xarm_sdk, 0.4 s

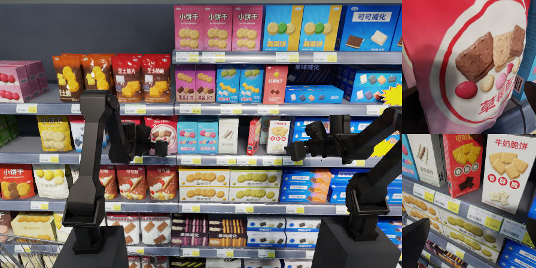R 310 -288 111, 84 41 -34, 44 -90 -1, 86. L 487 223 59, 82 -53 -19, -54 -84 2, 86. Camera -554 105 538, 92 -5 -39, -6 -100 0
right.set_servo_cartesian([309.6, -288.4, 111.4, -177.6, -69.9, 23.6])
right.set_gripper_position(847)
left.set_servo_cartesian([486.8, 222.7, 59.5, 173.3, -78.7, -26.0])
left.set_gripper_position(850)

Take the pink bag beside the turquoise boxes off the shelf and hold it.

right.set_servo_cartesian([309.7, -288.4, 111.6, -177.6, -69.9, 23.7])
right.set_gripper_position(850)
left.set_servo_cartesian([478.5, 222.1, 59.8, 173.6, -78.7, -26.6])
left.set_gripper_position(848)
